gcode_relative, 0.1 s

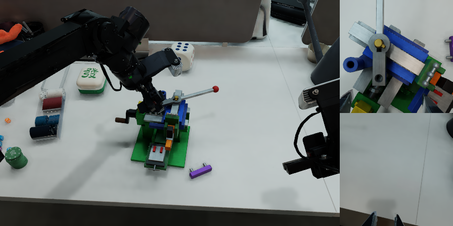R 240 -264 267, 72 -2 -70, 23 -94 26, 20. L 422 32 173, 23 -41 -88, -91 -42 -4, 70. Camera -32 -36 616, 68 5 -73, 7 -100 0

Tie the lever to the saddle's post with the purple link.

T1 G91 G1 X-0.1 Y-1.5 Z0.8 A0.0 B0.0 C0.1 S19.6
T2 G91 G1 X-16.8 Y-4.1 Z0.1 A4.6 B-1.6 C-5.7 S86.3
